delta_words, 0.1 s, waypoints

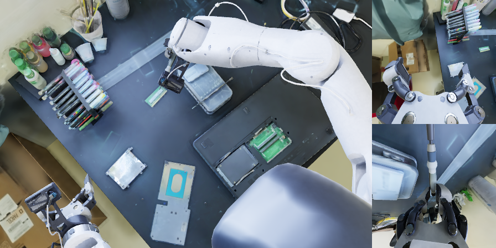R -31 1203 471, -20 95 23, -90 -27 35, 14. L -296 1047 53, -44 59 67, 83 -1 56, 121. Camera 1264, 0 98 20, 100 0 0

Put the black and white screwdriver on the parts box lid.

R left 2 up 2 near 1 tipaway 0 close 10
